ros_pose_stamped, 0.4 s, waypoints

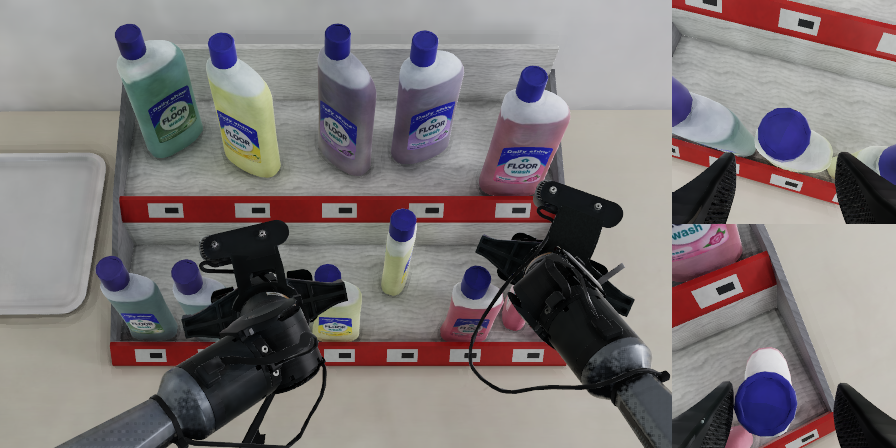R 373 -254 185, 50 -26 -83, -45 -89 1, 55. L 335 74 198, 55 15 -82, 25 -97 -2, 55. Camera 5 -6 967, 48 0 -88, -1 -100 0
right_pose: {position: {x: 0.3734, y: -0.2544, z: 0.1851}, orientation: {x: 0.930, y: -0.221, z: 0.285, w: 0.074}}
right_gripper: {position: 0.0551}
left_pose: {position: {x: 0.3351, y: 0.0741, z: 0.1981}, orientation: {x: -0.947, y: -0.116, z: -0.295, w: 0.045}}
left_gripper: {position: 0.0552}

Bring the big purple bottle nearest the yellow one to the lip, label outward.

right_pose: {position: {x: 0.3733, y: -0.2505, z: 0.1967}, orientation: {x: 0.951, y: -0.075, z: 0.298, w: 0.028}}
right_gripper: {position: 0.0564}
left_pose: {position: {x: 0.4116, y: 0.0504, z: 0.2677}, orientation: {x: -0.909, y: 0.041, z: -0.415, w: -0.019}}
left_gripper: {position: 0.0564}
